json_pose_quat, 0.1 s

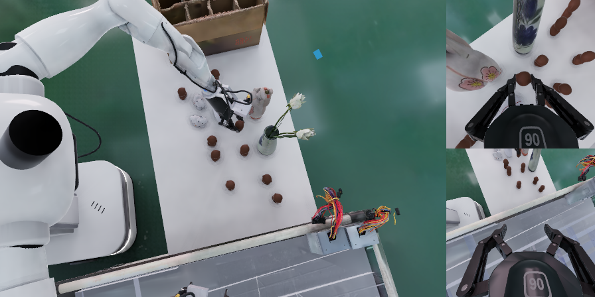R 342 -353 339, 27 44 -85, 94 -32 13, 95. L 527 178 83, 38 -31 -87, -58 -81 4, 37. Camera 404 -215 1333, 4 24 -97, 99 -15 0
{"right": {"position": [0.342, -0.353, 0.339], "rotation": [0.102, -0.774, -0.574, -0.249], "gripper": 0.095}, "left": {"position": [0.527, 0.178, 0.083], "rotation": [0.097, 0.923, -0.289, 0.234], "gripper": 0.037}}

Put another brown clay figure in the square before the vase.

{"right": {"gripper": 0.094}, "left": {"position": [0.529, 0.161, 0.067], "rotation": [0.098, 0.914, -0.315, 0.238], "gripper": 0.000}}
